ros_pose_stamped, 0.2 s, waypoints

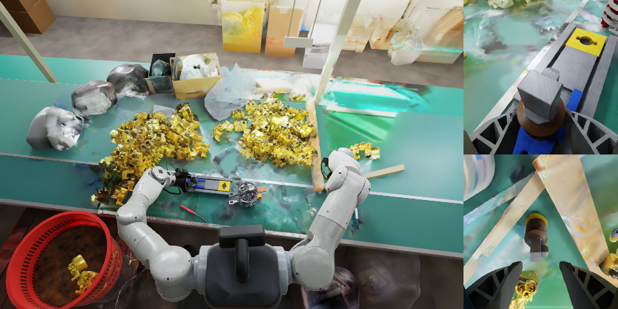R 528 -549 131, 33 -26 -91, 62 78 0, 44. L 529 216 57, 25 -66 -71, -94 -35 0, 38. Camera -119 31 1310, 54 -2 -84, -5 -100 -1
right_pose: {position: {x: 0.5283, y: -0.5494, z: 0.1308}, orientation: {x: 0.321, y: 0.922, z: -0.072, w: 0.202}}
right_gripper: {position: 0.0444}
left_pose: {position: {x: 0.5287, y: 0.2165, z: 0.0574}, orientation: {x: 0.760, y: -0.527, z: 0.314, w: 0.215}}
left_gripper: {position: 0.0379}

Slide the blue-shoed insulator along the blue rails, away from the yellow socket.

right_pose: {position: {x: 0.5330, y: -0.5516, z: 0.1118}, orientation: {x: 0.319, y: 0.924, z: -0.070, w: 0.198}}
right_gripper: {position: 0.0449}
left_pose: {position: {x: 0.5288, y: 0.2164, z: 0.0574}, orientation: {x: 0.756, y: -0.529, z: 0.315, w: 0.220}}
left_gripper: {position: 0.0500}
